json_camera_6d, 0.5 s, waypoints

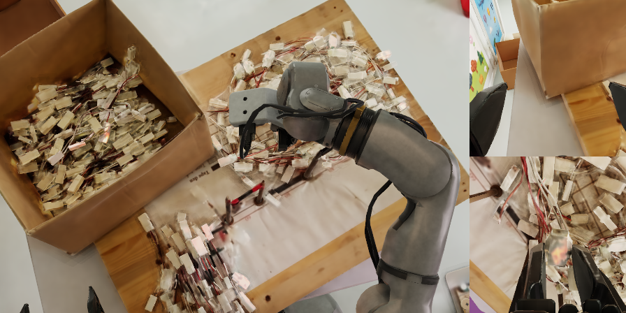R 78 -32 820, -4 33 94, 4 -94 34, 21. L -232 195 700, -24 -79 57, 97 -25 6, 82. Camera 873, 0 -29 -96
{"right": {"position": [0.078, -0.032, 0.820], "rotation": [-0.998, -0.048, -0.030, 0.035, -0.941, 0.336], "gripper": 0.021}, "left": {"position": [-0.232, 0.195, 0.700], "rotation": [-0.094, -0.565, -0.820, 0.966, -0.252, 0.063], "gripper": 0.082}}

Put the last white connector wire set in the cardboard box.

{"right": {"position": [0.064, -0.046, 0.751], "rotation": [-0.985, 0.033, -0.167, -0.067, -0.978, 0.198], "gripper": 0.000}, "left": {"position": [-0.232, 0.195, 0.700], "rotation": [-0.095, -0.565, -0.820, 0.965, -0.254, 0.063], "gripper": 0.082}}
